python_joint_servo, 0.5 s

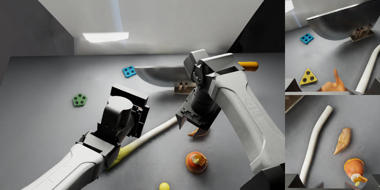R joints 18 133 125 -85 0 52, 380 -89 103, -4 -2 -100, -56 -83 4, 43. L joints -23 101 57 7 -2 -1, 423 77 73, 75 -28 -60, -36 -93 -1, 46. Camera 142 32 736, 49 2 -87, 5 -100 0
right.servo_j([0.323, 2.314, 2.183, -1.487, 0.005, 0.913])
right.gripper.move(0.043)
left.servo_j([-0.403, 1.765, 0.997, 0.122, -0.039, -0.013])
left.gripper.move(0.046)

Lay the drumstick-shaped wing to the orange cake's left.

right.servo_j([0.430, 2.243, 2.167, -1.502, -0.005, 0.820])
left.servo_j([-0.526, 1.515, 0.753, 0.189, 0.049, 0.057])
left.gripper.move(0.002)
